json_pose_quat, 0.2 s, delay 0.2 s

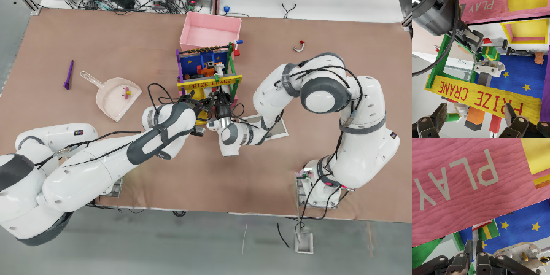R 384 -29 132, 98 18 3, -18 93 33, 7. L 274 49 264, 88 -33 -34, 24 93 -26, 75. Camera -207 10 1090, 32 1 -95, 5 -100 1
{"right": {"position": [0.384, -0.029, 0.132], "rotation": [0.692, 0.054, 0.696, 0.184], "gripper": 0.007}, "left": {"position": [0.274, 0.049, 0.264], "rotation": [0.547, 0.028, 0.817, -0.181], "gripper": 0.075}}

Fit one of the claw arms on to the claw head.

{"right": {"position": [0.390, -0.032, 0.133], "rotation": [0.683, 0.051, 0.705, 0.183], "gripper": 0.000}, "left": {"gripper": 0.076}}
